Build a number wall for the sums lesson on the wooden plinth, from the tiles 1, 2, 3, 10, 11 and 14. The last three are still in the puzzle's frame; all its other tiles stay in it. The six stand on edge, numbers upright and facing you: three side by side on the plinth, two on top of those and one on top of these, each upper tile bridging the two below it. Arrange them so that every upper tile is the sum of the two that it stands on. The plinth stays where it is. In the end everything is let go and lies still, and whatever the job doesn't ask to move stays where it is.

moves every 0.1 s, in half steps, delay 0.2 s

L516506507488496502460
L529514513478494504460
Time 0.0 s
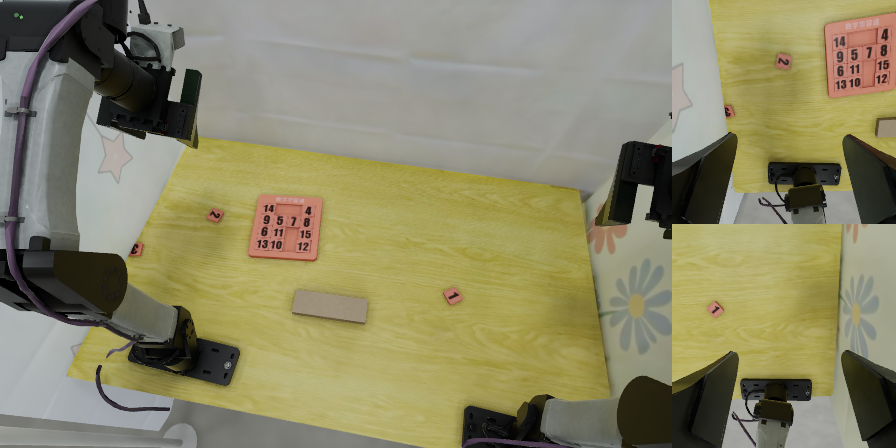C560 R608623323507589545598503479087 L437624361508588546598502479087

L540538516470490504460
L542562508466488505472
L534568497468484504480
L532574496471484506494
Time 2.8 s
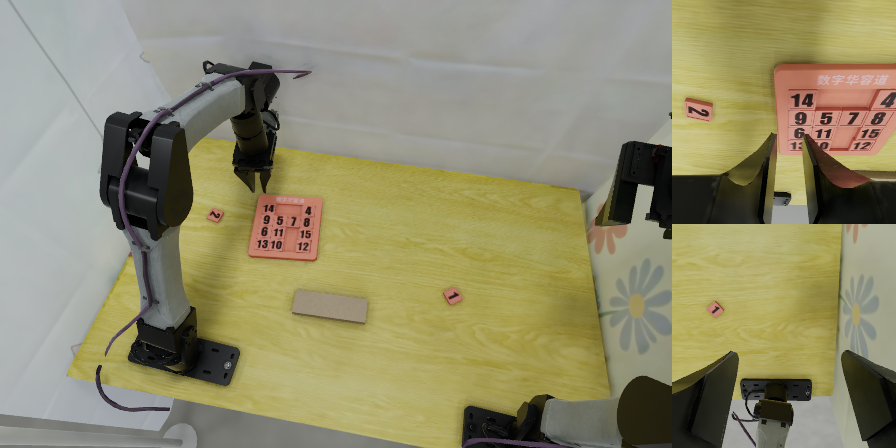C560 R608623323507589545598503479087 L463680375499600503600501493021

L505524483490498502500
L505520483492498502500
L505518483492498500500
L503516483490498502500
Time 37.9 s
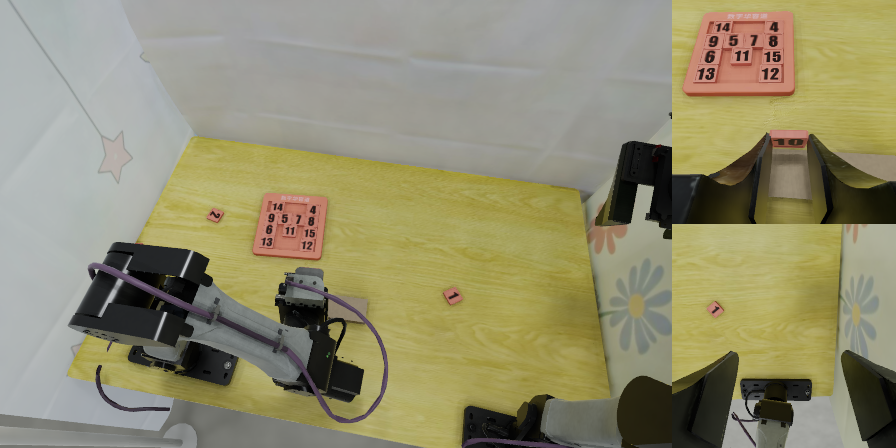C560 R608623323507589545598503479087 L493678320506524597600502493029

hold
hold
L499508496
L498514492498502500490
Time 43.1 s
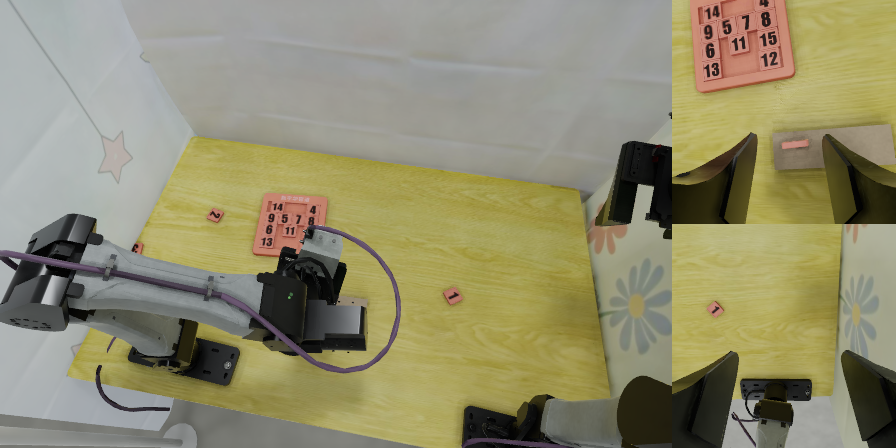C560 R608623323507589545598503479087 L493669320508557582596519478054

L485484527474534542500
L484484530475536540500
L480486531475538538500
L480484535475538536500
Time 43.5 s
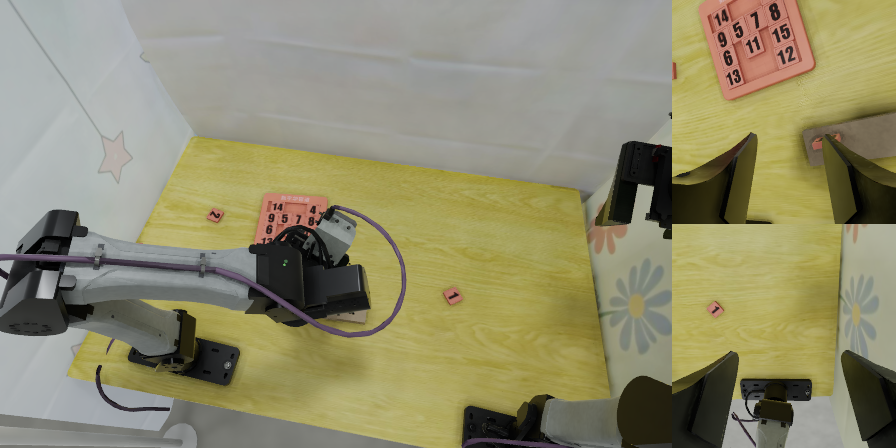C560 R608623323507589545598503479087 L489669324503567574585537463054

L481484538474540534500
L480484541476542531500
L476490544476544531500
L475492546476544531500
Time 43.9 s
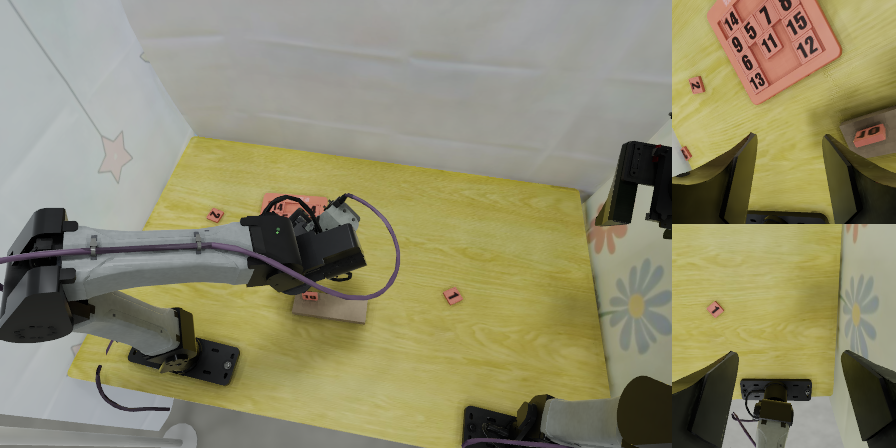C560 R608623323507589545598503479087 L483669330499576565569547445054

L475492550475544529500
L476494552475546527500
L470502553473546528500
L466508554471546530500
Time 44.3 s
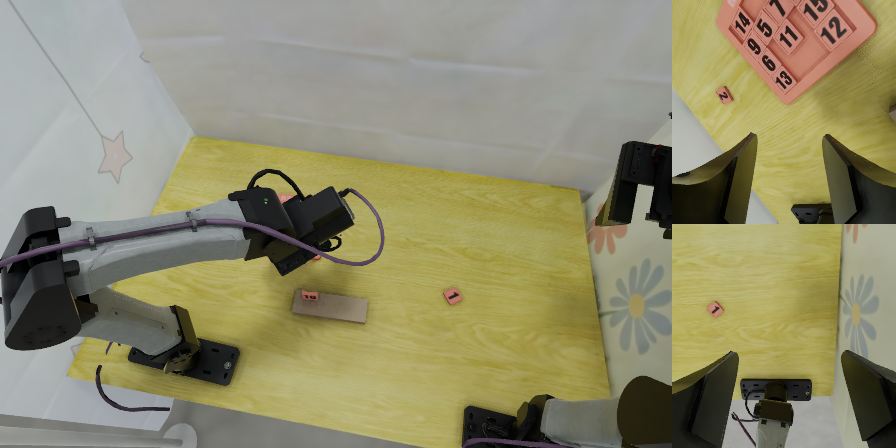C560 R608623323507589545598503479087 L476669337496583556549550429054

L462512556471548528500
L460514557471548526500
L454516556470548524500
L454518556470550522500
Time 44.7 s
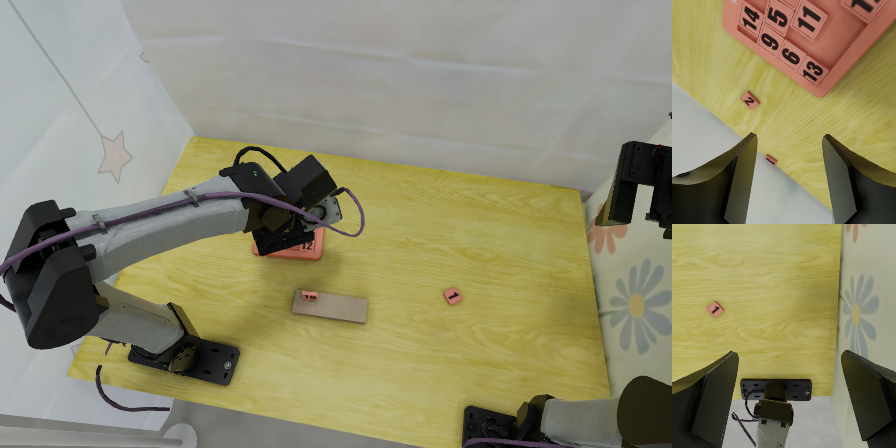C560 R608623323507589545598503479087 L467671345491589546526546415054

L450520555470550522500
L448522555469550520500
L445526552467550519500
L445530552467550517500
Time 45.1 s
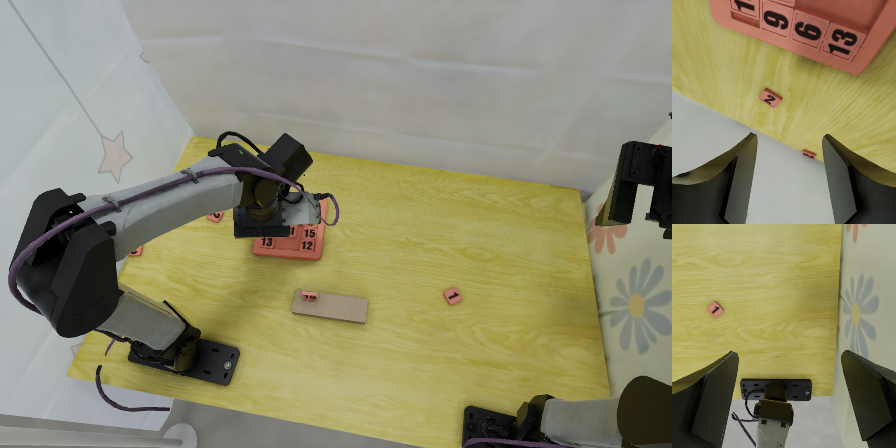C560 R608623323507589545598503479087 L456675352485593534502535406054

L467520537475538509500
L472520532479534508500
L473520530481532506500
L467524531479528506500
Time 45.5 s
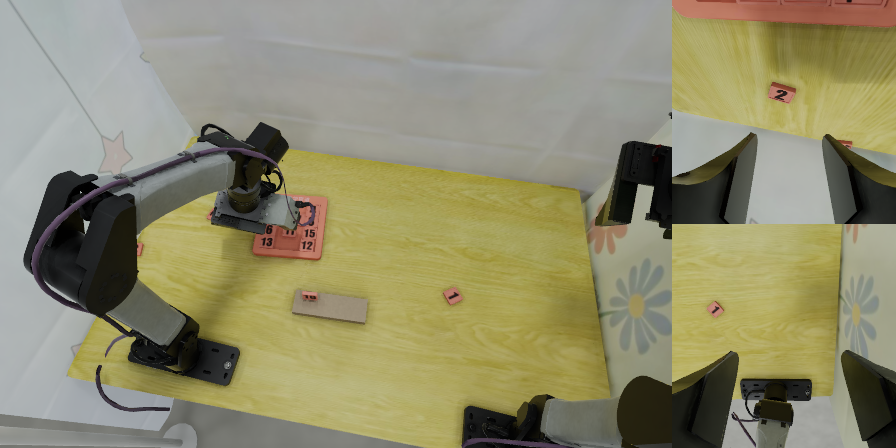C560 R608623323507589545598503479087 L446679358480595523480519404054

L477518527484520503500
L487518525488516500500
L493516524491514498500
L490518522493510497500
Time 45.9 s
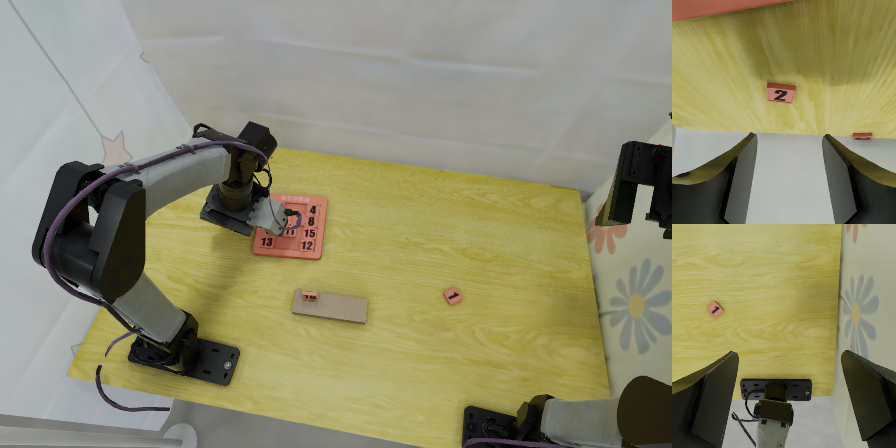C560 R608623323507589545598503479087 L440682360477596516468508406054

L492518522493508497500
L494518522495506497500
L492520520495506497500
L492520520495506497500
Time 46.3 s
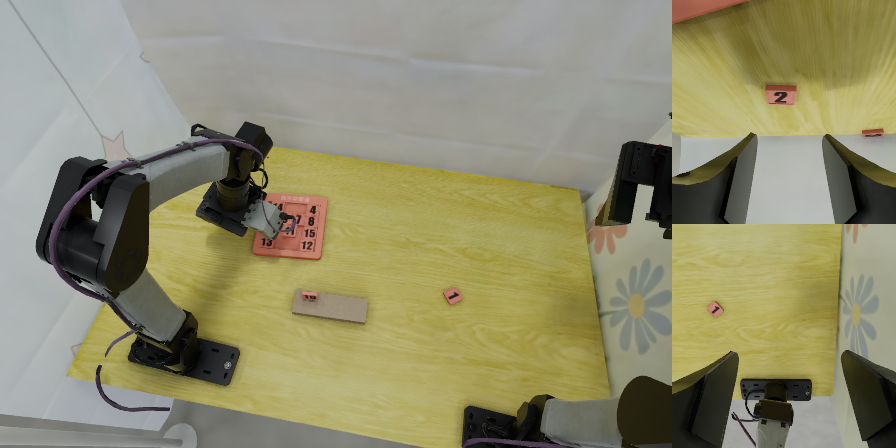C560 R608623323507589545598503479087 L438684361476596514461503408054

L489522518495504497500
L495520515
L496516513
L500512510
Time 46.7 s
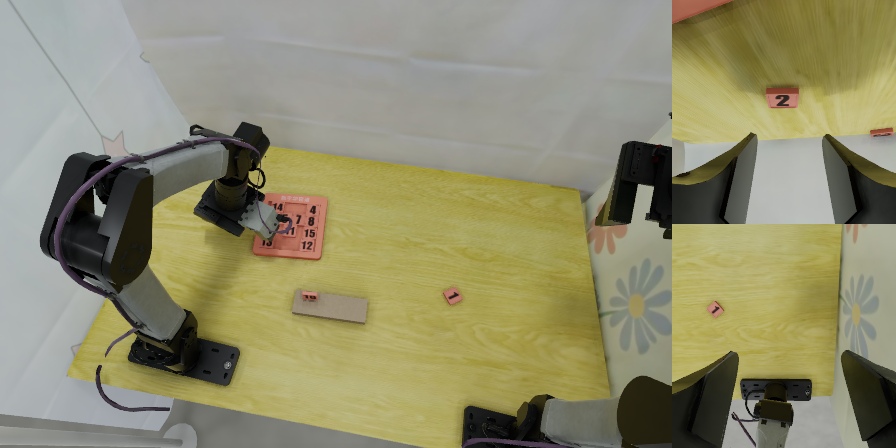C560 R608623323507589545598503479087 L437686362476596512458501409054

L500510510
L500510508
L498510509
L500508508
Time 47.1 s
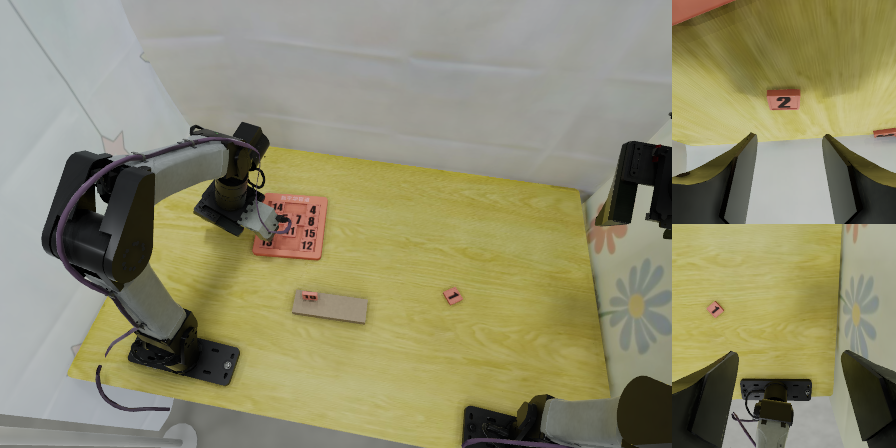C560 R608623323507589545598503479087 L436687363476596512457500410054

L502504508
L505500507
L503498505
L503496505
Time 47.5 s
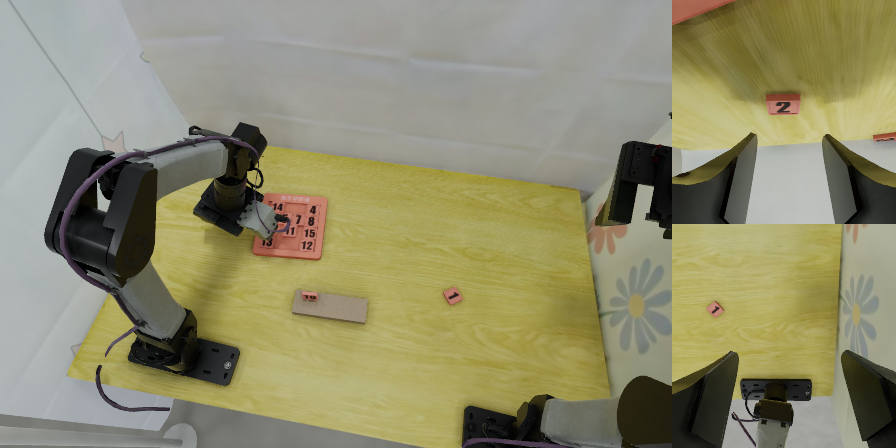C560 R608623323507589545598503479087 L436688363476597511458500409054

L501496504
L500496502
hold
hold
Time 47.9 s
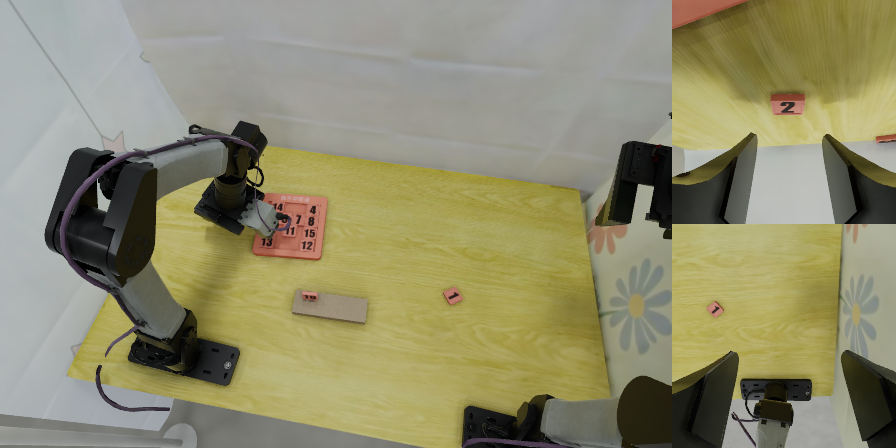C560 R608623323507589545598503479087 L436688364478597511458501409054

L498512500
L496524503
L496532503500498502500
L496534499
L495532493
L494532489
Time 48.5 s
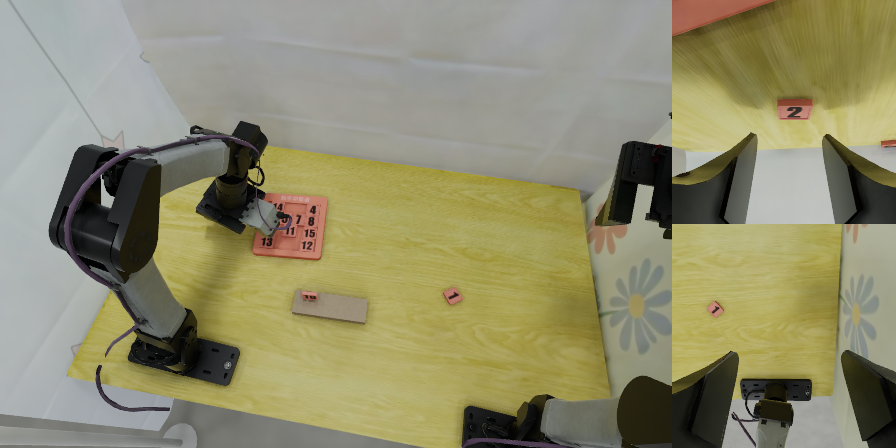C560 R608623323507589545598503479087 L437690365478597512459502409054

L493530487
L493528487
L493526485
L493524485
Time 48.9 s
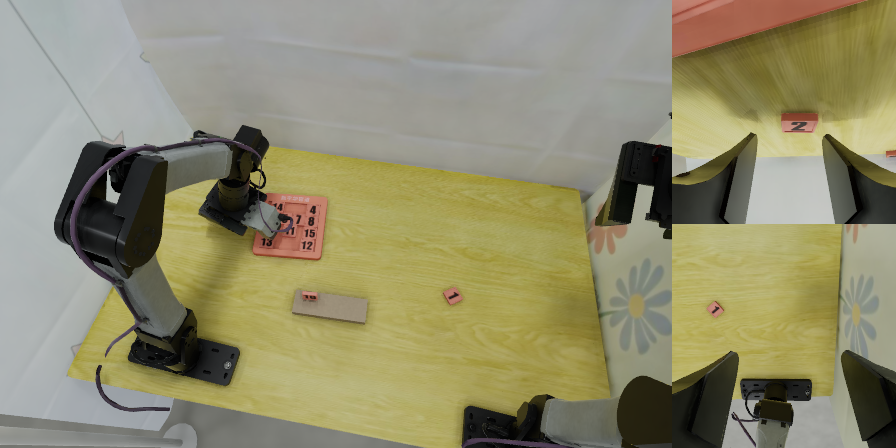C560 R608623323507589545598503479087 L437693366478597513459503409054

L493520485
L493516485
L493514485
L493512483
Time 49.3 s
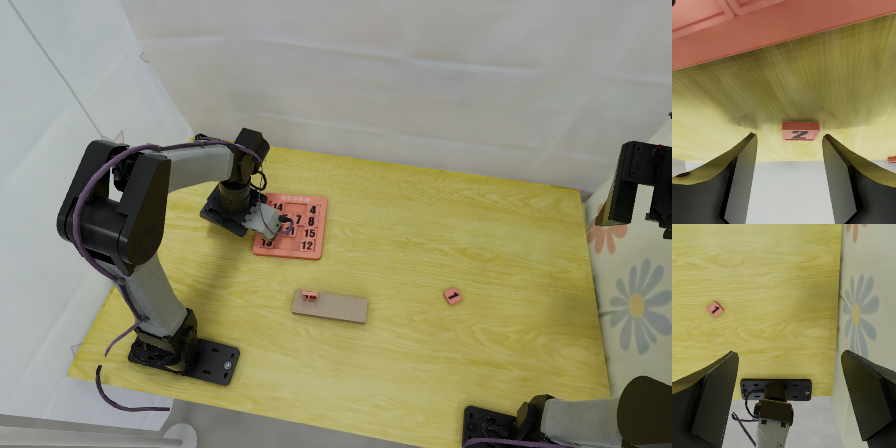C560 R608623323507589545598503479087 L437694366478597513459503409054

L493514483495498503500
L493510485
L494506491
L495502495
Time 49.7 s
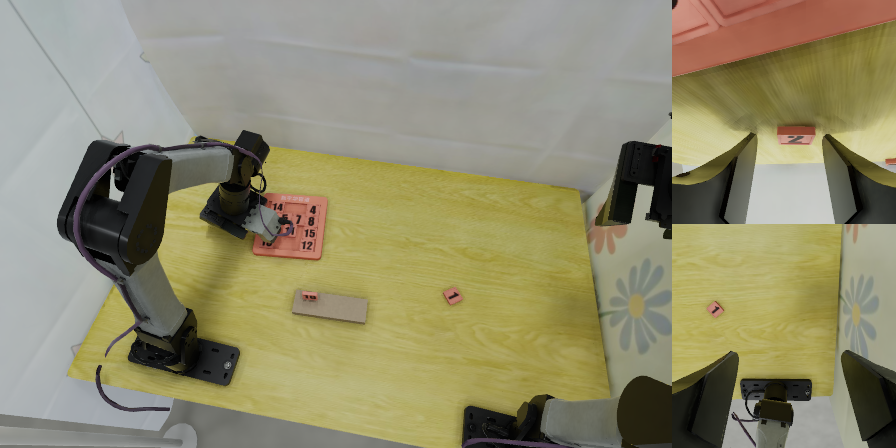C560 R608623323507589545598503479087 L437696365478597512459502409054

L497500496
hold
hold
hold
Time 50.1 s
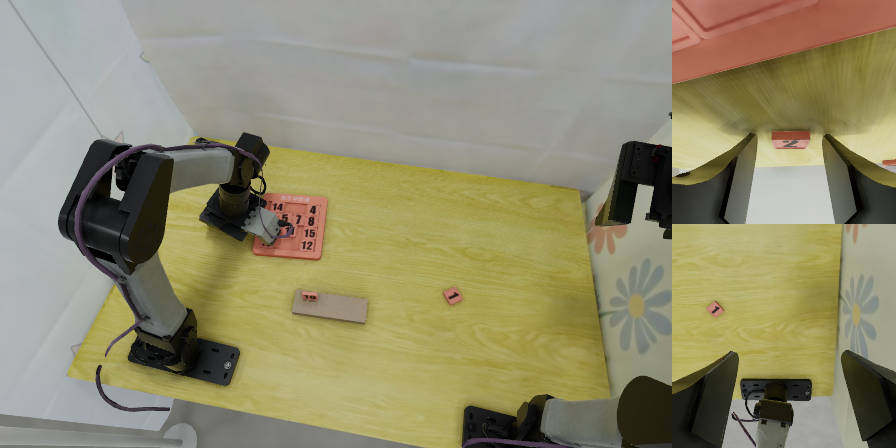C560 R608623323507589545598503479087 L436696364477597511459501409054

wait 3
L498498498500500500467
L498498500500500500467
L498498500500500500480
L500498500500500500492
L500498500500500500493
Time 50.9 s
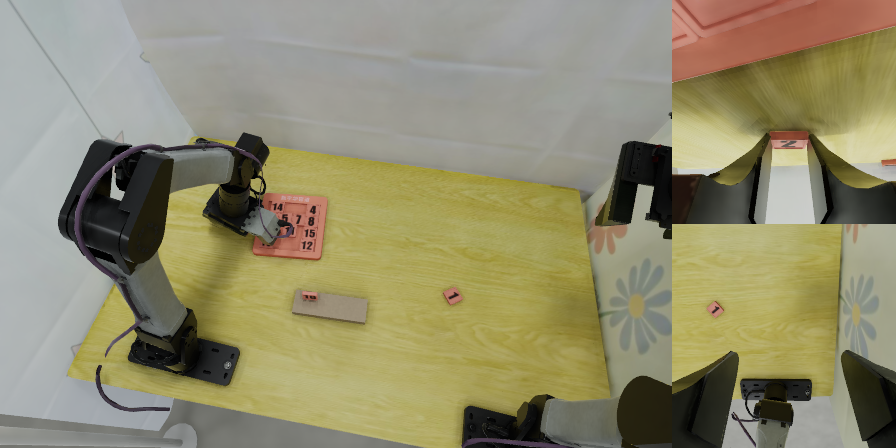C560 R608623323507589545598503479087 L436696364477597511459501409029

L500498500500500500493
L500494500
L500488500
L500480500
L500472500
L518452498507492496490
L537430501517484493490
L566418501528474486490
L587416495533468483490
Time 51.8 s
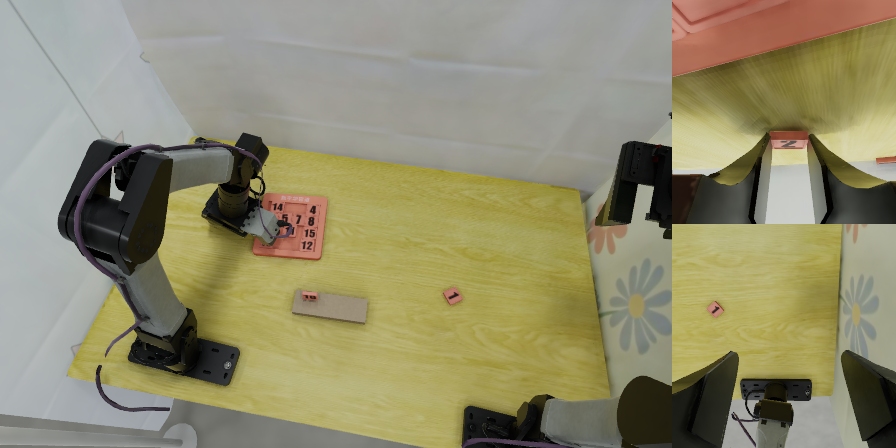C560 R608623323507589545598503479087 L436696363477597509460499408029

L591428484533464481490
L587436478533460479490
L562450482525466483490
L562450482527466480490
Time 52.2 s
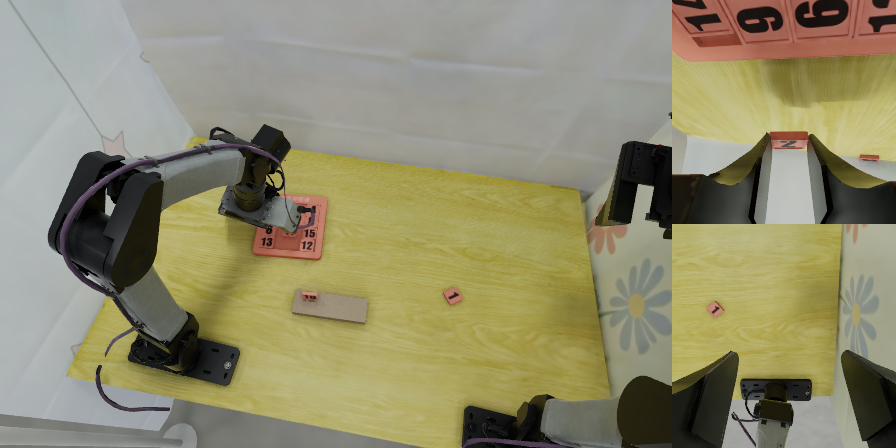C560 R608623323507589545598503479087 L448686362481596522474516405029

L569448480529464480490
L564450483527472482490
L569450480528470478490
L570450474530466476490
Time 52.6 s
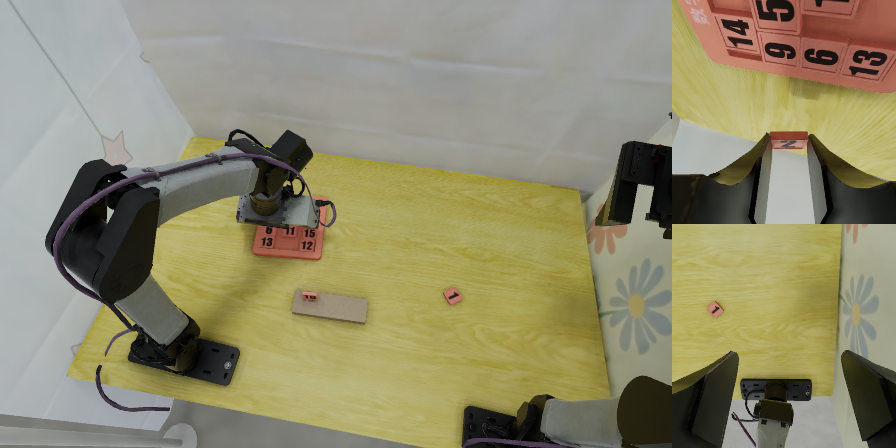C560 R608623323507589545598503479087 L458682358484594529490528405029

L559452480526472478490
L568452474527470474490
L569452470531466471490
L556456476525472475490
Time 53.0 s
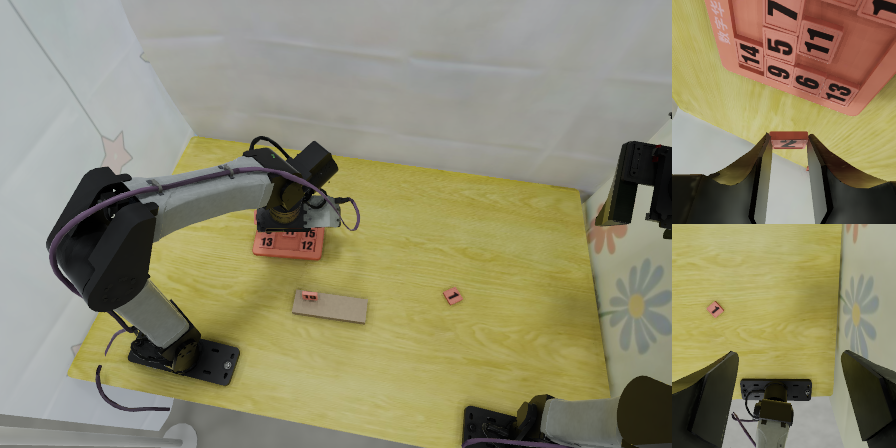C560 R608623323507589545598503479087 L468679354487592537504538408029

L564454471527470470490
L567454466530466467490
L556456475525472473490
L561458467526472468490
